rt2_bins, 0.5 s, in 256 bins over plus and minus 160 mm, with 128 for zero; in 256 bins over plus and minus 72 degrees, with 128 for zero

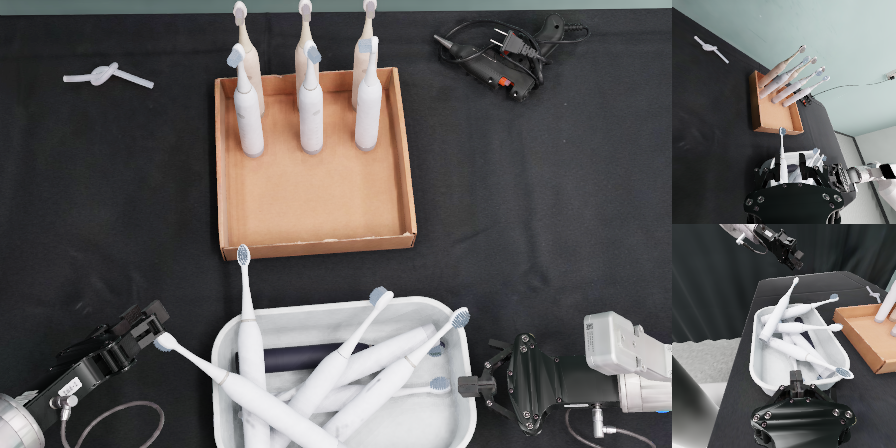R 368 -120 76, 3 96 -29, 100 -4 -1, 0. L 410 173 166, 71 -56 -42, -10 -68 73, 26. Camera 171 7 978, 37 0 -93, -1 -100 0

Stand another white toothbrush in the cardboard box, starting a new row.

0 128 128 128 128 128 128 255 94 109 94 114 169 127 155
